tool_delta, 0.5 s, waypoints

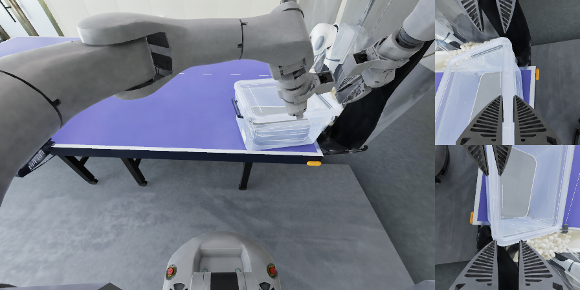R 458 357 554, 7 90 43, -13 -42 90, 43. L 305 418 524, 45 79 42, 13 41 -90, 21. Base. Head 0 49. Camera 650, 0 75 66, 100 0 0

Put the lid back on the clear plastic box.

R502486521502501501501 L501497500500500499479 B500501500 E501498
